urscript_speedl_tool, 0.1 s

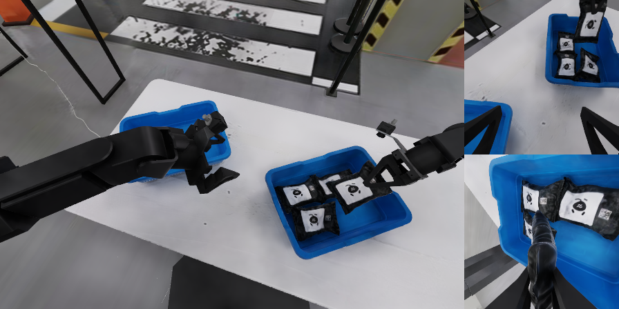R 321 450 181, -57 81 -15, 76 59 27, 18. L -13 393 218, 74 62 27, 34 0 -94, 90. Base. Camera 600, 0 87 50, 100 0 0

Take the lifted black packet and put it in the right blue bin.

speedl(in_tool([-0.108, 0.093, 0.067, -0.03, -0.15, 0.30]), a=5) # right
rq_move(229) # right
speedl(in_tool([-0.010, -0.010, -0.042, 0.05, -0.03, 0.01]), a=5) # left
rq_move(20) # left
set_base([0.000, 0.000, 0.00])
